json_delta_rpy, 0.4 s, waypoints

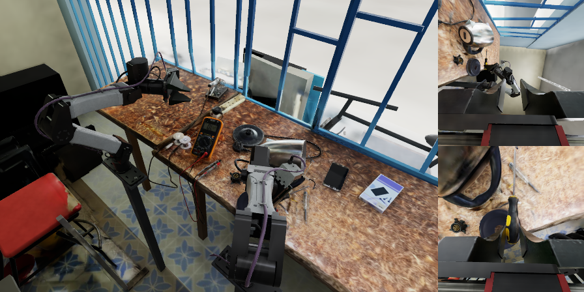R 229 -250 93, 61 -21 -76, -34 -94 -2, 31. L 252 166 322, 61 -79 -4, 7 0 100, 34. Camera -278 -458 853, 54 48 -70, 67 -75 0

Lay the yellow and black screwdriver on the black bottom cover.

{"right": {"position": {"x": -22.5, "y": 58.2, "z": -1.7}, "rotation": {"roll": -1.5, "pitch": -0.8, "yaw": -19.6}, "grip": 0.00}, "left": {"position": {"x": 0.1, "y": 0.0, "z": 0.1}, "rotation": {"roll": 0.0, "pitch": -0.1, "yaw": 0.0}, "grip": 0.41}}
